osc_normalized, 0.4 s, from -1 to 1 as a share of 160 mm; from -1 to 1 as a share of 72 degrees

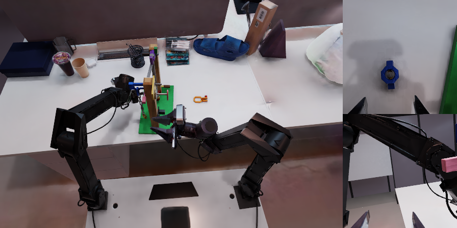R 206 53 231, 13 95 29, 99 -10 -12, 37. L 448 196 66, 55 10 -83, 21 -98 2, 42. Camera -145 8 863, 52 -3 -85, -8 -100 -2

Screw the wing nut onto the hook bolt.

[0.000, 0.000, 0.000, 0.000, 0.000, 0.000, 0.13, 0.009, -0.013, -0.016, 0.006, -0.004, 0.017, 0.04]
